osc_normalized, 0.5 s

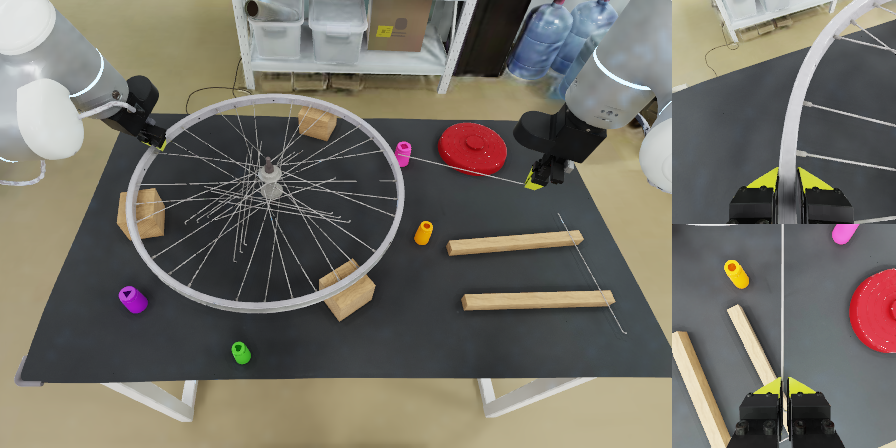R 626 -391 168, 4 4 -100, 94 -34 3, 4. L 797 388 84, 32 -13 -94, -39 -92 0, 14. Camera 150 15 722, 56 -4 -83, -1 -100 4

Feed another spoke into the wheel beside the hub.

[0.347, 0.222, -0.017, -0.025, 0.013, 0.550, 1.00, 0.000, 0.000, 0.000, 0.000, 0.000, 0.000, 1.00]
